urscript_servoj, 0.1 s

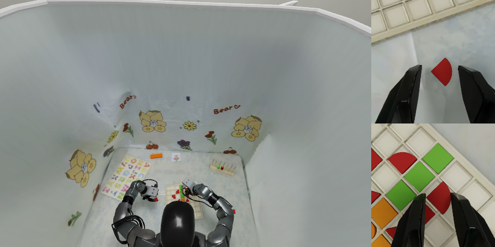R joints -61 -31 46 10 43 57 19, 314 -25 24, 26 48 -84, 81 -59 -8, 24. L joints -52 62 -51 32 -17 -19 -76, 258 176 30, -12 -55 -82, -98 22 0, 37. Camera -47 -3 1096, 66 1 -75, 3 -100 2
servoj([-1.0724, -0.5483, 0.8062, 0.1721, 0.7523, 1.0003, 0.3280]) # right
rq_move(180) # right
servoj([-0.8992, 1.0770, -0.8838, 0.5670, -0.2926, -0.3285, -1.3311]) # left
rq_move(140) # left

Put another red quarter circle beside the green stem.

servoj([-1.0778, -0.5446, 0.8067, 0.1764, 0.7487, 0.9939, 0.3315]) # right
rq_move(199) # right
servoj([-0.8857, 1.0846, -0.8809, 0.5652, -0.2964, -0.3347, -1.3254]) # left
rq_move(138) # left
